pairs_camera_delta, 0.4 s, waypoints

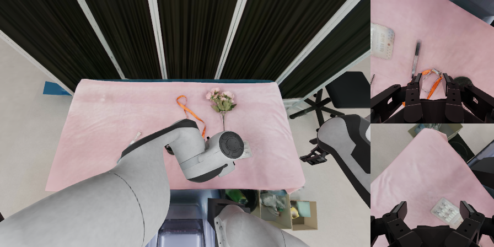R 487 107 585, -1 39 92, -67 68 -30, 85. L 92 139 679, -7 27 96, -89 41 -18, 34. Camera 849, 1 -39 -92

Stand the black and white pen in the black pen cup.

R: position x=+0 y=+0 z=+0 | L: position x=+55 y=+43 z=+86 rotation rx=+11.3 ry=+1.1 rz=+14.3 grip=+1
